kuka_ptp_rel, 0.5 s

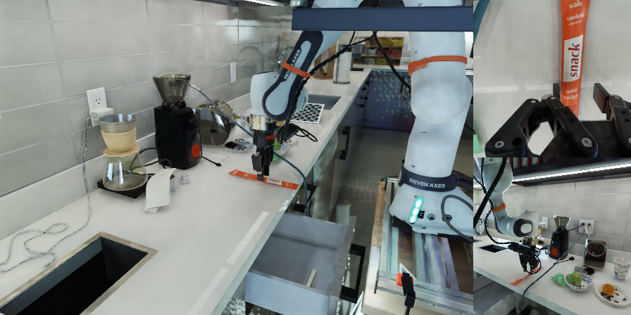R joints -14 16 8 -141 -3 156 -2, 471 -34 24, -2 2 -100, 3 100 2, 48. Camera 113 935 491, 40 -84 -36, -90 -43 0

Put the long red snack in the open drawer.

PTP_REL {A1 -0.02, A2 0.96, A3 -0.09, A4 0.14, A5 -0.09, A6 0.80, A7 -0.24}
GRIP(47.9)
